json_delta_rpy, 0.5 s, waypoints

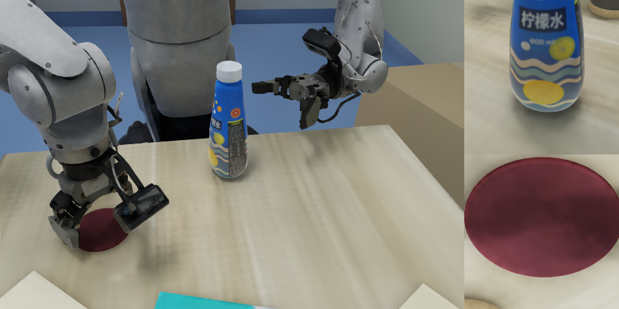R 368 -117 18, 0 0 -100, 71 -71 0, 112. L 183 186 119, 50 -86 0, -86 -50 0, 120. Camera 797 45 478, -79 8 -61, 9 100 2

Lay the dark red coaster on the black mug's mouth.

{"right": {"position": {"x": -2.7, "y": 1.7, "z": -10.7}, "rotation": {"roll": 0.2, "pitch": 0.4, "yaw": 0.0}, "grip": 0.93}, "left": {"position": {"x": 0.0, "y": 0.1, "z": -0.1}, "rotation": {"roll": 0.1, "pitch": 0.1, "yaw": 0.0}, "grip": 1.00}}
